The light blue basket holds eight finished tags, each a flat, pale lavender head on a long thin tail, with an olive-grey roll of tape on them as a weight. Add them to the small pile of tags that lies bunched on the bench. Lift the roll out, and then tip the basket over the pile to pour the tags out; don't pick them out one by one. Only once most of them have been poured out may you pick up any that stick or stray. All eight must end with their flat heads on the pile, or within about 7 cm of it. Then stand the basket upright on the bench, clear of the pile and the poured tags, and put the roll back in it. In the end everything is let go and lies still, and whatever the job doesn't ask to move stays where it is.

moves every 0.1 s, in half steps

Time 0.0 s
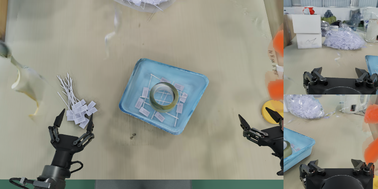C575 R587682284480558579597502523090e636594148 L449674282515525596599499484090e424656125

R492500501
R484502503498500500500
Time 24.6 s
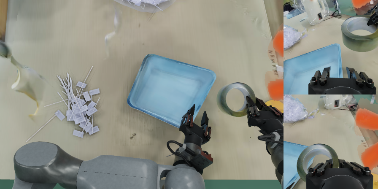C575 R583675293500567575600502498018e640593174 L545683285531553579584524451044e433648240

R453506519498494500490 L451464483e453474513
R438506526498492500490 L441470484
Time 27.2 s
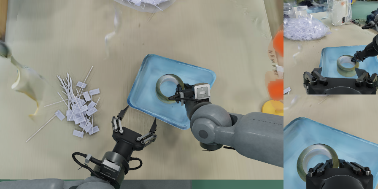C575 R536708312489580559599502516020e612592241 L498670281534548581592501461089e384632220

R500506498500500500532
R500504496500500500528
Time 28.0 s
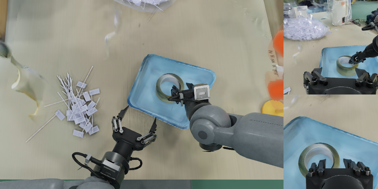C575 R536708312489580559599502516049e612593241 L498670281534548581592501461089e384632220

R502484494
R503460488502500502500
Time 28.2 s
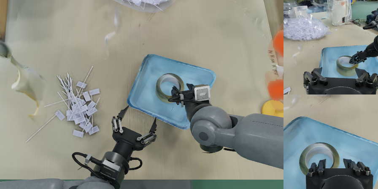C575 R536706310489580559599502516049e613592240 L498670281534548581592501461089e384632220

R505442482504500502500
R506430476512500503500
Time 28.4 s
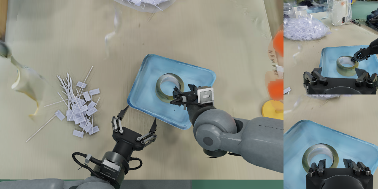C575 R537700309489579561599502516049e616590237 L498670281534548581592501461089e384632220

R506428474516500503500
R506444474512500503500
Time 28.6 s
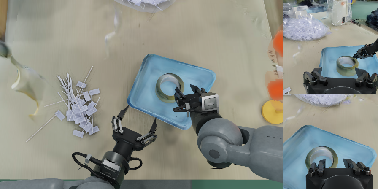C575 R537694306488575564599502516049e619588234 L498670281534548581592501461089e384632220

R505454480512502503533
R505460482512502503533
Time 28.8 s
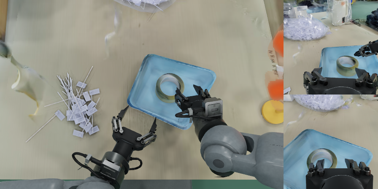C575 R537689304488572568599502516066e621588232 L498670281534548581592501461089e384632220

R503466482508500503524
R505472488506500502507
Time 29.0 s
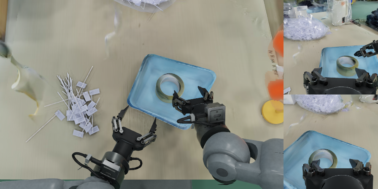C575 R537687303487571569599502516081e622587230 L498670281534548581592501461089e384632220

R505476492506500500500
R505482492506500500500
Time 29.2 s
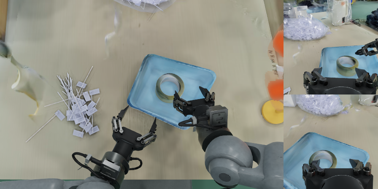C575 R538684302487569571599502516081e624587228 L498670281534548581592501461089e384632220

R502484494506500500508
R504486494504502500508
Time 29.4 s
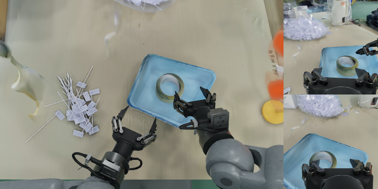C575 R538683301487568572599502516083e624587228 L498670281534548581592501461089e384632220

R502484494504500502506
R502482496
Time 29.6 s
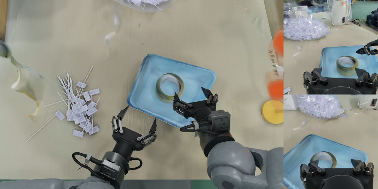C575 R538682301486567573599502516088e625587227 L498670281534548581592501461089e384632220

R504488496
R502494498
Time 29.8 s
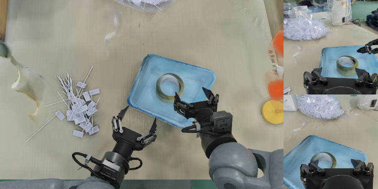C575 R538681300486567573599503516088e626586226 L498670281534548581592501461089e384632220

hold
hold
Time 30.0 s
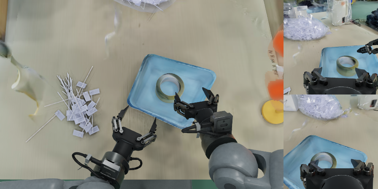C575 R538681300486567573599503516088e626586226 L498670281534548581592501461089e384632220

hold
hold
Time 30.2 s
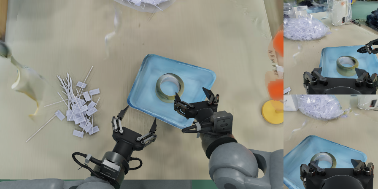C575 R538681300486567573599503516088e626586225 L498670281534548581592501461089e384632220

hold
hold
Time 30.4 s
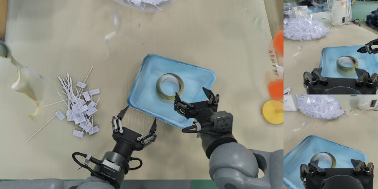C575 R538681300486567573599503516088e626586225 L498670281534548581592501461089e384632220

hold
hold
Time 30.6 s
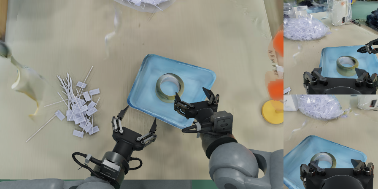C575 R538681300486567573599503516088e626586225 L498670281534548581592501461089e384632220

hold
hold
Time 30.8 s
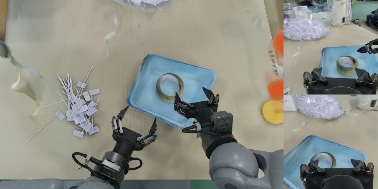C575 R538681300486567573599503516088e626586225 L498670281534548581592501461089e384632220

hold
hold
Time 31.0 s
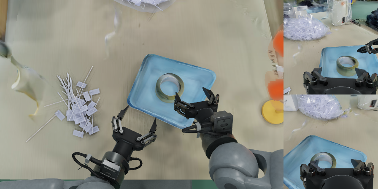C575 R538681300486567573599503516088e626586225 L498670281534548581592501461089e384632220

done
